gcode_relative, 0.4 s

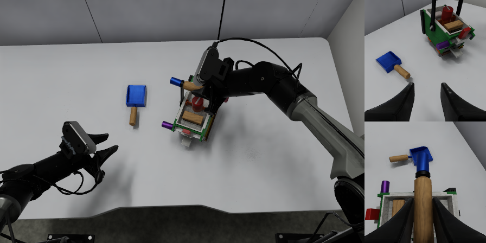R 381 -38 208, 31 63 -71, 93 -36 9, 22. L 256 193 150, 55 -64 -53, -76 -65 0, 34. Camera 9 2 853, 40 0 -92, -1 -100 -1

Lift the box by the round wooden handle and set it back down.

T1 G91 G1 X-0.2 Y0.0 Z-12.3 A0.0 B0.0 C0.0 S0.0
T2 G91 G1 X0.0 Y0.0 Z0.0 A0.0 B0.0 C0.0 S33.9
